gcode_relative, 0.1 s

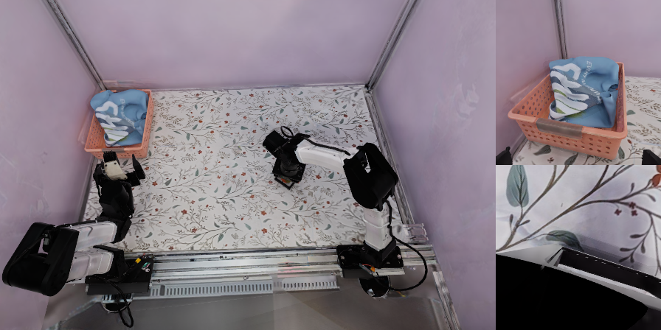R 309 -162 23, 16 -6 -98, -37 -93 0, 42. L 322 401 156, 96 26 -8, 26 -97 -6, 94. Camera -180 9 995, 49 -3 -87, -5 -100 0

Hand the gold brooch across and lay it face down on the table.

T1 G91 G1 X-4.1 Y-2.2 Z9.4 A-0.5 B-0.1 C0.0 S36.6
T2 G91 G1 X-0.2 Y-6.6 Z3.4 A-0.1 B-0.5 C-2.1 S94.4
